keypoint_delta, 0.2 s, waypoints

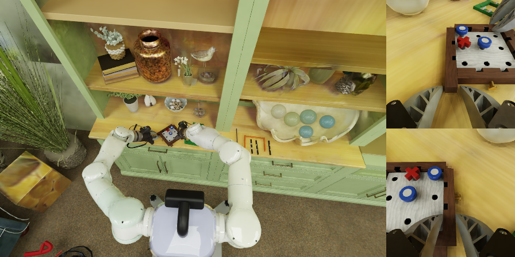R -79 1195 731, -39 78 50, 79 0 62, 15. L -241 1206 719, 60 66 46, 62 -1 -79, 22. Camera 1222, 1 84 54, 100 -1 0

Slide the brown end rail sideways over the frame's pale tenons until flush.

R500500500512500509488500490 L491499493485500517513500482
